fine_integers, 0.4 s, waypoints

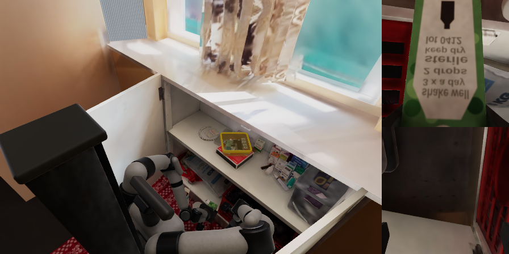R 319 -185 -109, 4 0 -100, 100 -1 4, 89. L 366 15 -278, 69 15 -70, -20 98 1, 49. Camera -156 -319 934, 53 52 -67, 71 -71 1
31895,-18470,-10888,22092,21874,463,8890,36584,1512,-27757,-2336,23430,1062,4942

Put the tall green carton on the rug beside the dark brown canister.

31895,-18470,-10888,22092,21874,463,8890,36316,675,-35598,-2210,23467,1023,4353
